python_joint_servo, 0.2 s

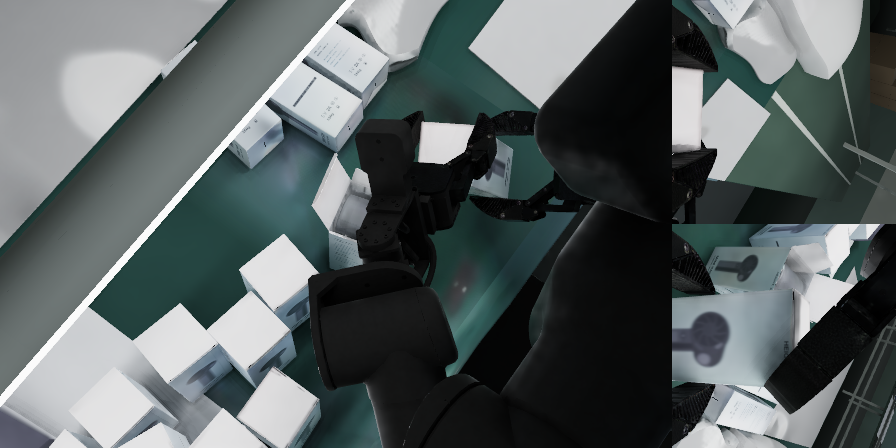R joints 2 -70 81 -135 -19 6 -56, 201 -127 191, 79 31 -52, 50 -82 27, 78. L joints 13 19 -32 -138 16 57 -25, 249 -117 270, 23 -88 -42, -84 -40 37, 68. Camera 87 313 1254, 19 -24 -95, -79 -61 0
right.servo_j([0.042, -1.217, 1.414, -2.364, -0.339, 0.109, -0.983])
right.gripper.move(0.078)
left.servo_j([0.221, 0.328, -0.555, -2.411, 0.278, 0.991, -0.439])
left.gripper.move(0.068)

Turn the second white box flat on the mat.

right.servo_j([0.042, -1.219, 1.412, -2.364, -0.340, 0.107, -0.983])
right.gripper.move(0.069)
left.gripper.move(0.064)
